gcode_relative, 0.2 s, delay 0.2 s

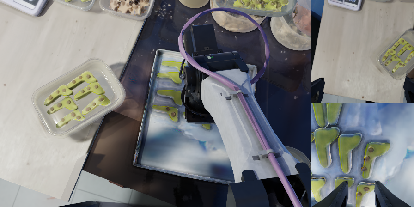R 356 -132 73, 6 -3 -100, -98 -19 -6, 29. L 278 300 328, 47 2 -88, 2 -100 -1, 90. Camera 156 -74 756, 26 6 -96, 21 -98 0

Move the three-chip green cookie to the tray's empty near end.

T1 G91 G1 X-0.5 Y0.6 Z-4.2 A0.9 B1.5 C-4.1 S28.4
